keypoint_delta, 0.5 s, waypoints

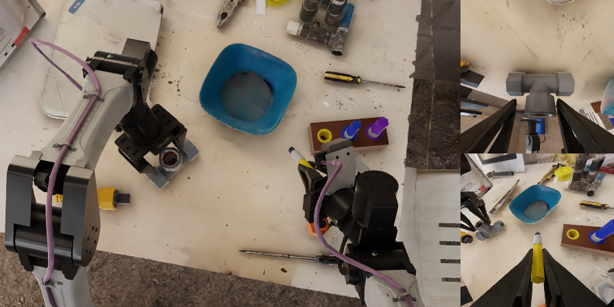R 134 882 188, -43 57 70, 90 25 35, 13. L -118 926 219, 28 91 -31, 71 2 70, 58. Camera 990, 0 97 24, 100 0 0

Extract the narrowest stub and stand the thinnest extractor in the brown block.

R500500500511503504489496495 L505505497500497499508499504
